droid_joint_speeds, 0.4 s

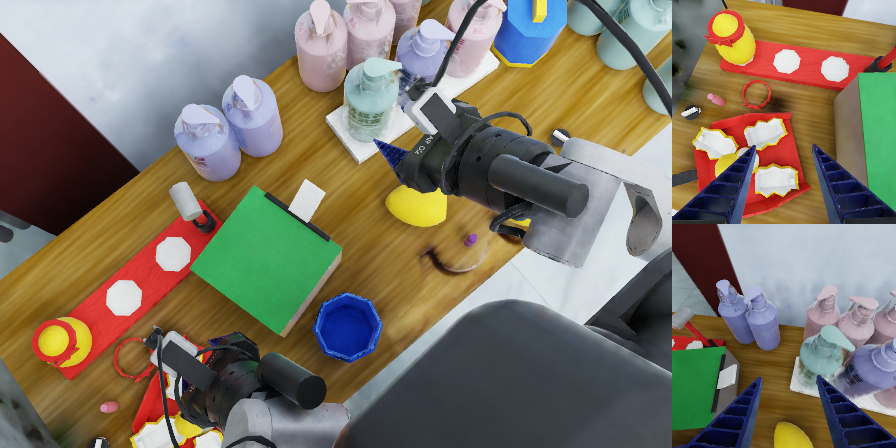R joints 21 -42 6 -143 -14 51 -63, 349 -265 276, 81 11 -58, 14 -99 0, 56. L joints -8 20 -48 -121 -22 94 26, 309 131 158, 57 18 -80, 23 -97 -6, 57. Camera 173 -1 1135, 15 -14 -98, -68 -73 0

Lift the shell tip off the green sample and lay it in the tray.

[0.00, 0.00, 0.00, 0.00, 0.00, 0.00, 0.00, 0.45, 0.29, 0.11, 0.16, -0.14, 0.11, 0.01, -0.15, 0.44]
